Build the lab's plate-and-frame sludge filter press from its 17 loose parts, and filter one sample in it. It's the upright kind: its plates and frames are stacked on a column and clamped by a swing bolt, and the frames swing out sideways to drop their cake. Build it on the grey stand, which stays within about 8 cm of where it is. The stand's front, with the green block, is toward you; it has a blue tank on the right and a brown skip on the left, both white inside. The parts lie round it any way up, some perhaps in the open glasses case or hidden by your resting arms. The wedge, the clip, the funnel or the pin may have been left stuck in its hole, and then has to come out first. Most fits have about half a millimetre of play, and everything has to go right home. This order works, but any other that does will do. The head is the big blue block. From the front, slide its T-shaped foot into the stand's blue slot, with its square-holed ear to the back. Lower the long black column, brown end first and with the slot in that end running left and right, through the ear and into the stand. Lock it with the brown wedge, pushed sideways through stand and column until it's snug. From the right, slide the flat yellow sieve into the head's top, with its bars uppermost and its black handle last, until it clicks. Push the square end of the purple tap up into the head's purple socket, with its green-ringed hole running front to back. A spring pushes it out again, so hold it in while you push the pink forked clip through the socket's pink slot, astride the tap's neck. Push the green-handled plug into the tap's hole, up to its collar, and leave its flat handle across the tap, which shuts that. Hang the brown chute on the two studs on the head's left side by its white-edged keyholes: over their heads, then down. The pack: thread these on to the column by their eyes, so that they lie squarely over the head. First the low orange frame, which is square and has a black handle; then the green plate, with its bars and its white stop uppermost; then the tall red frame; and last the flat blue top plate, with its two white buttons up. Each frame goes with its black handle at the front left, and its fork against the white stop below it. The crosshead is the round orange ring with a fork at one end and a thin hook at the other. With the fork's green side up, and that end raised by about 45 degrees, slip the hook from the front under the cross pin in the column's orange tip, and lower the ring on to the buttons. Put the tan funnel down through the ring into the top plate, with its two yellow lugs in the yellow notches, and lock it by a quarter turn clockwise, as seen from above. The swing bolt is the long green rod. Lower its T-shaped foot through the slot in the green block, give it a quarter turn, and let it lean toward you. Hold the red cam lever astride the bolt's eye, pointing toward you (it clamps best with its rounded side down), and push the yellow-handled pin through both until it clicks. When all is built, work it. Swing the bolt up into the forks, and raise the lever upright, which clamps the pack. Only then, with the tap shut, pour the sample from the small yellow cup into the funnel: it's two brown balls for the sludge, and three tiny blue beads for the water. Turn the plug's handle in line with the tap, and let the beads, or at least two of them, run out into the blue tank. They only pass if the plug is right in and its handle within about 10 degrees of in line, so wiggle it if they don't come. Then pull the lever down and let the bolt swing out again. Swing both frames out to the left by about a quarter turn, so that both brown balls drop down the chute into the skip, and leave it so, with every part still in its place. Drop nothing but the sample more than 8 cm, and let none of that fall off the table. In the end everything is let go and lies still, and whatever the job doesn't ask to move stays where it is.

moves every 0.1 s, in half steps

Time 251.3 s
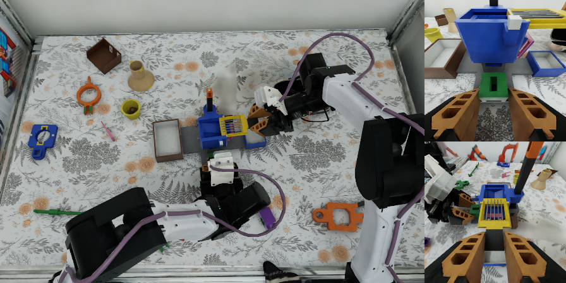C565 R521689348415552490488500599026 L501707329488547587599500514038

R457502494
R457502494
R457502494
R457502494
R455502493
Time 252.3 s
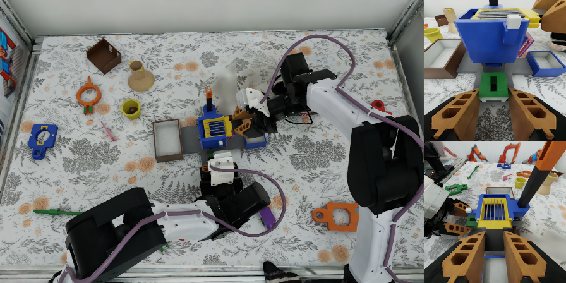C565 R512689347416552489487500599026 L501707329488547587599500514038

R470498492499496508490
R470496489499494508490
R466494487498494511490
R469494488498494511490
R472494488500494510490
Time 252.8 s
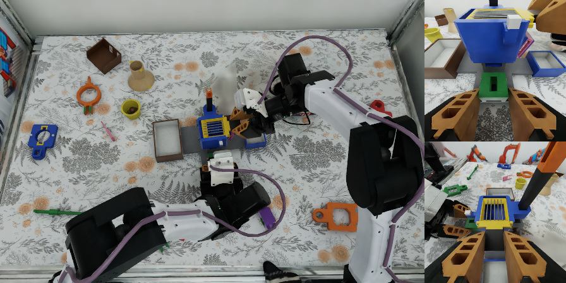C565 R511689347415552489487500599026 L501707329488547587599500514038

R475494489500494510490
R475494489500494510490
R475494489500494510490
R475494489500494510490
R477494489499494508490
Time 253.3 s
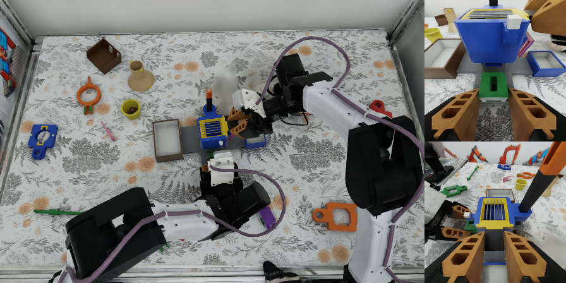C565 R509689347415552489487499599026 L501707329488547587599500514038

R483494490499494508490
R486494490497496507490
R486494490497496507490
R489494491497496507490
R489494491497496507490
R489494491497496507490
R489494491497496507490
R489494491497496507490
R489494491497496507490
R489494491497496507490
R489494491497496507490
R493496493498496504490 L500500500500500500520
R498500497500498503490 L500500500500500500520
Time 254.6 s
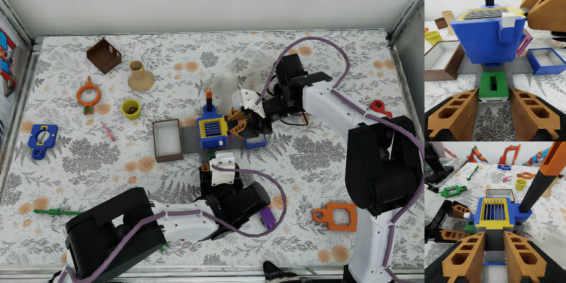C565 R509689347415552489487499599026 L501707329487547587599507510049

R498500497500498503514 L500500500501496494515
R498500497498498501507 L500500500503490483500
L502496496502488479500
R507500507 L503494490504488478500
R509502506 L502492486504488478500
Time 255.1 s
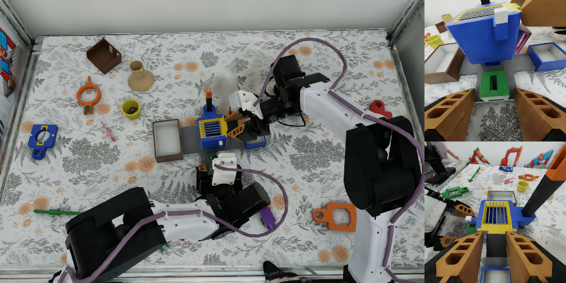C565 R507689346415550487485499599033 L500708328486548587599512509057

R509502506 L503490483505490479500
R511500505 L505482477505490479500
R511500505 L505478469505490479500
R511500505 L506472467505490479500
R511498505 L507464465507490478500
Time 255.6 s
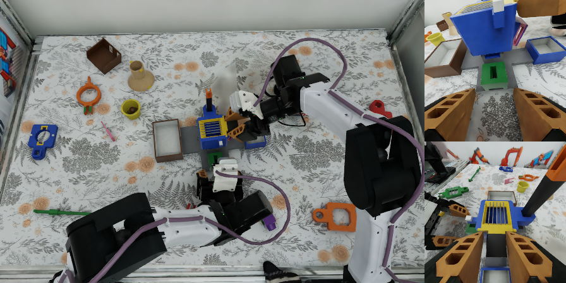C565 R508689346415550487485498599033 L501708324486549586599513508057

R516496506 L501458474507488475472
R519494506 L496456481507486475472
R523492505 L491458487508484477485
R522492504 L490460485507484478500
R528492505 L489464491507486478500
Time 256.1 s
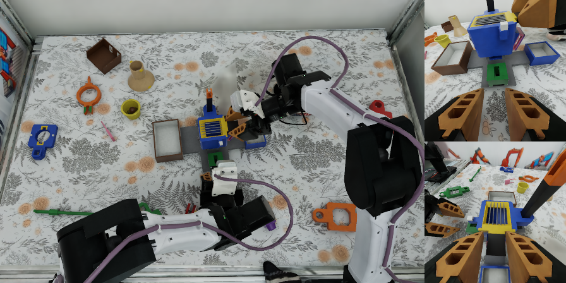C565 R508688346415551487483497599033 L500704321486549586599512510029

R532490504494504499500 L487464495507486478500
R536488506494504499500 L483464500507486478500
R538488505494504499500 L478468503508484480500
R537488503495508496517 L473474504506484481500
R533490498495510496517 L471478504507484483500
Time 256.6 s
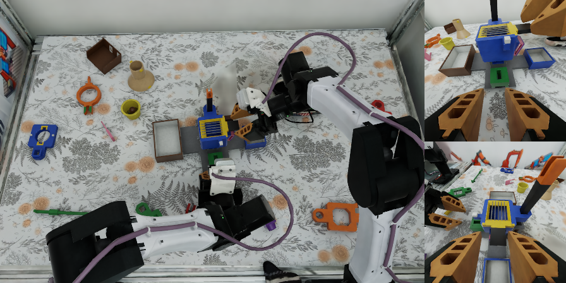C565 R512686345414550486483499599044 L499699320486549586599510511029

R532488500497510495510 L467480506507484483500
R532484500499512496500 L463482507506482484500
R533482491500520493500 L453482509506482484500
R532484482497526490500 L445482510506480484500
R530486481501534487500 L441482510506480484500
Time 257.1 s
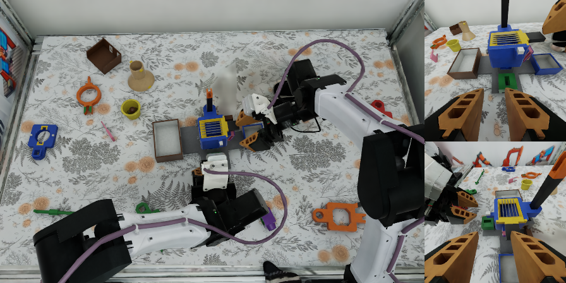C565 R515685338415550487489507599049 L494696323483548586598509515029

R529490489506540484500 L442482512506480484500
R529498489505546479500 L427484515504476485500
R530502491505550477500 L412484518504474485500
R527504496507550478500 L400486522502472486500
R523506501508548480500 L397490522502472486500
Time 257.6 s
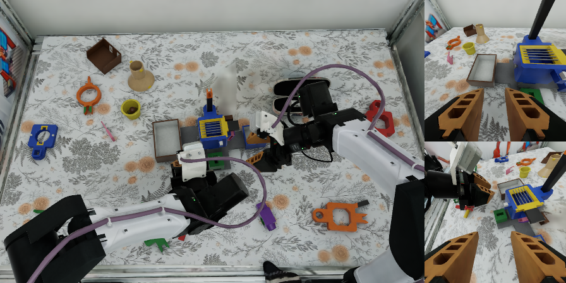C565 R519684326419558500510514598049 L480693327473548583596508526029

R522506507509548481500 L402494521502474486500
R520504520511540485500 L429500511502482486500
R521502519511540485500 L435506512504482485500
R523502518513540483500 L434508518504482482500
R525504507510542483500 L423508523505478479500
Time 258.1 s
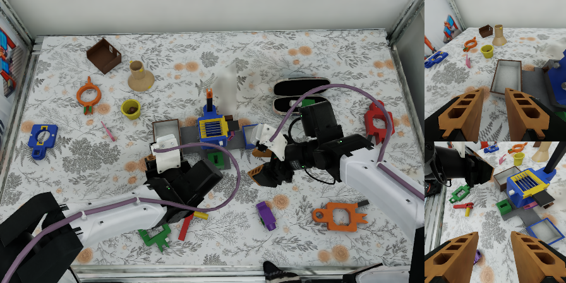C565 R521686319425566511528516595049 L463693331462548579592513536029

R522500514512538486500 L436504521507480478500
R523500515512542486500 L444506521508482477500
R525504511511544485500 L444512521510484476500
R527504503510546483500 L432518522508482477500
R530504498512554482500 L425522526510480476500
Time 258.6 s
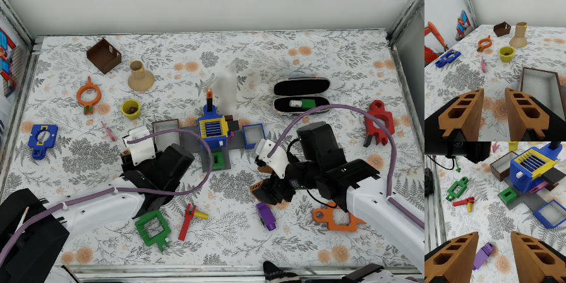C565 R523688311434572519543516589049 L447695335453550573587514547029

R534506493510560480500 L430524530511480475500
R532504507510554483500 L459518522513486476500
R535506507508558484500 L470520519513490476500
R540514498506564481500 L474528519514490478500
R545524477502568479500 L472538515512490479500
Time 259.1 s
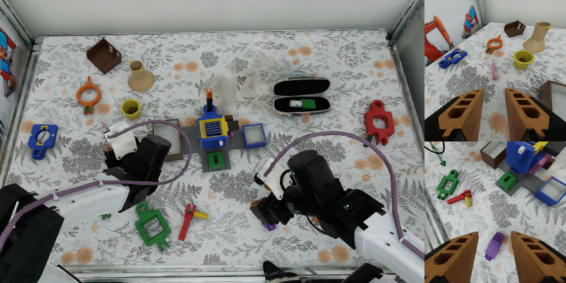C565 R525690302445578529560513579049 L437697339449550570584512553029

R549522472501574477500 L469544515510488480500
R552522483504576478500 L484540509510492480500
R553522492505572479500 L499528506510494480500
R553520502507568483500 L507518503510496480500
R546510519512556489500 L506518501510496480500
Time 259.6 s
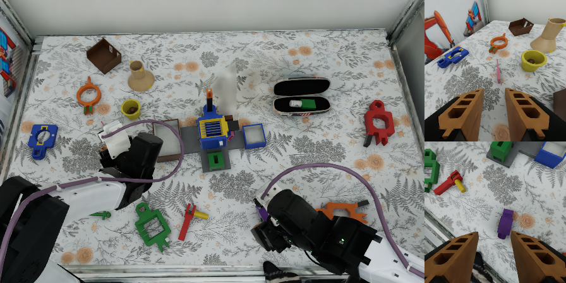C565 R529696289466588534580507560049 L433700341447550569583511555029

R538506522516550491500 L506518501510496480500
R532504524517544493500 L504518499509494481500
R527504520517538493500 L503516500508494484500
R525504521517536496500 L503510500508494487500
R523504523517534496500 L500506500507494490500
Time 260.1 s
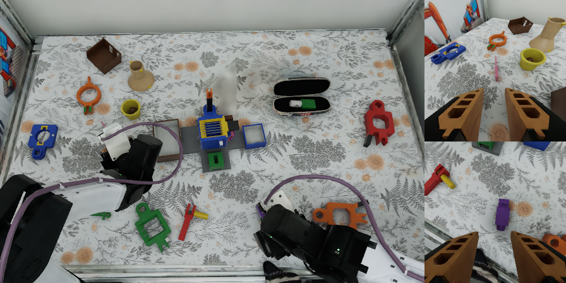C565 R532698286475589537587504549049 L434702341450551570583505556029

R523506523515532494500 L500502500505496494500
R521506522517530493500
R520504525518528494500
R518500529519524496500
R517496534519522499500
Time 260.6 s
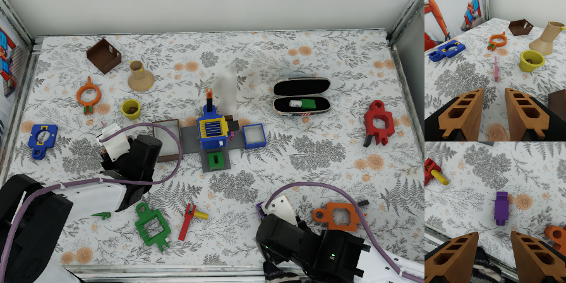C565 R533700283480590537590503543049 L434703341450551570582502557029

R516494536519520499500
R513494535519518499500
R513494535520518498500
R512492533518514497500
R507490530516512498500
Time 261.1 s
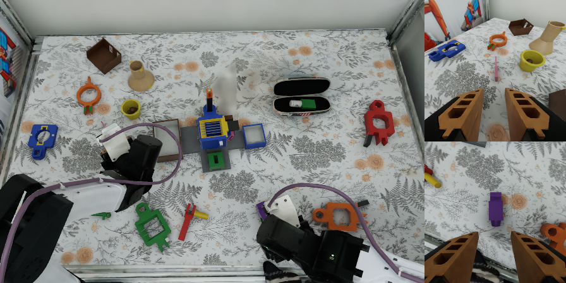C565 R535700285483590541592500538049 L434703341450551570582502557029

R500490524513508501500
R497492520511504502500
R495494513507502503500
R497496507
hold
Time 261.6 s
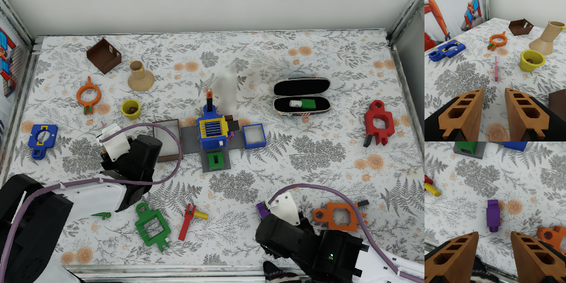C565 R534699288484587546593498536049 L434703341450551570582502557029

hold
hold
R494514509500496500500
R490528520
R486536522501492502500
R481532521501490504500
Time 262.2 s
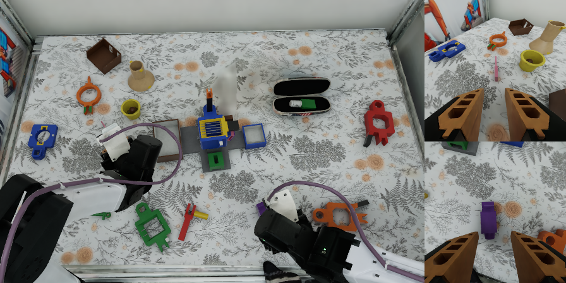C565 R535704291487587547594496534049 L434703341450551570582502557029

R476520515502488506500
R473514510500488507500
R478518503496490505500
R481518504496492505500
R481514501496492505500
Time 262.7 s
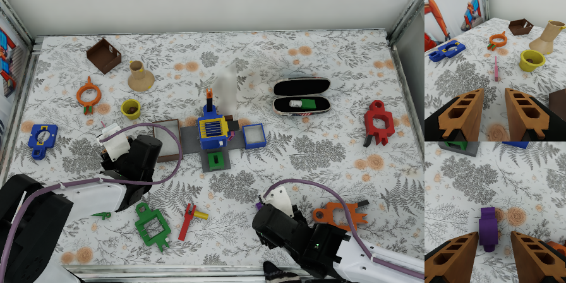C565 R534707294485586549593496535049 L434703341450551570582502557029

R481514501496492505500
R483514500496492505500
R483516500493492505500
R485512496493492505500
R485508496493492505500
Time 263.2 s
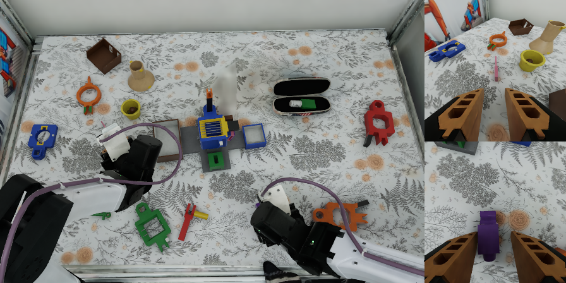C565 R533709295485586549593496536049 L434703341450551570582502557029

R487504492496492505500
R489504491495492503500
R490506490495492503500
R489504491495492503500
R490504493495494503500
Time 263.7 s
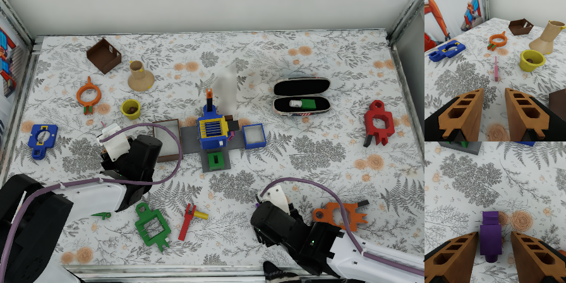C565 R532709295483586548593497537049 L434703341450551570582502557029

R494502495
R497502495
hold
hold
hold
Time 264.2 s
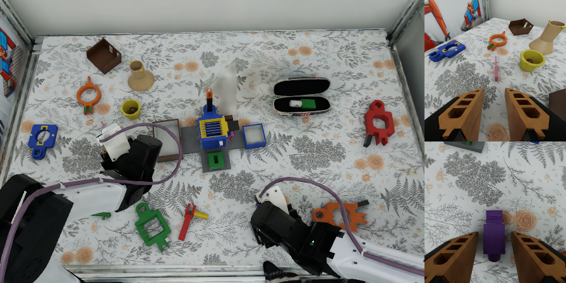C565 R531710294481587546592499539049 L434703341450551570582502557029

R501500502502500499466
R501500502502500499466
R501500502500500500482
R501500502500500500489
R500500500500500500489
R501500502500502500489
R501484502
R501470502
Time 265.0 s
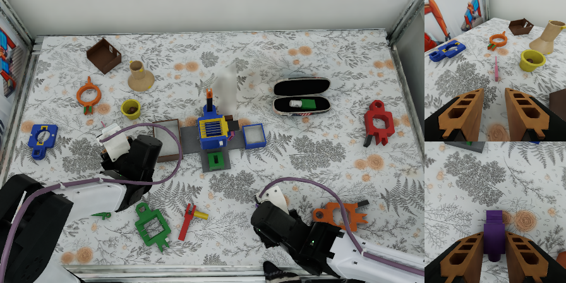C565 R531710294481587546592499539028 L434703341450551570582502557029

R500446500
R500422500
R497430502
R502454499
R510482493497500495490
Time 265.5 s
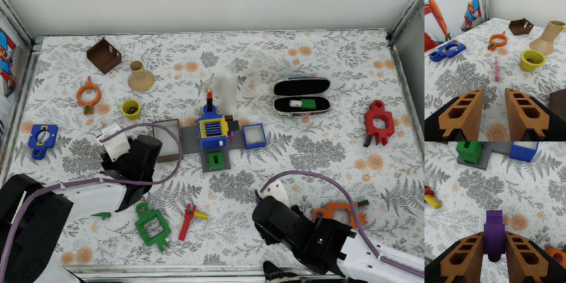C565 R530702295480586547592500539028 L434703341450551570582502557029

R508488494497502495490
R503484498
R500482500
R497482502
R497484502
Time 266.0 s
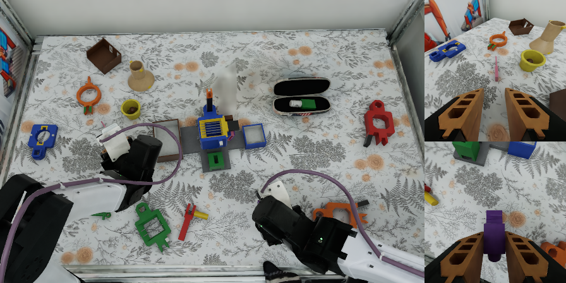C565 R531701294482587546592499539028 L434703341450551570582502557029

R498490501
hold
hold
hold
hold
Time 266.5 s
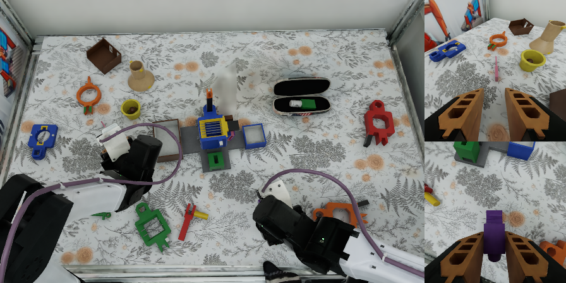C565 R531700294482587546592499539028 L434703341450551570582502557029

hold
hold
hold
L495508511
L490518520502498499500
L491516521
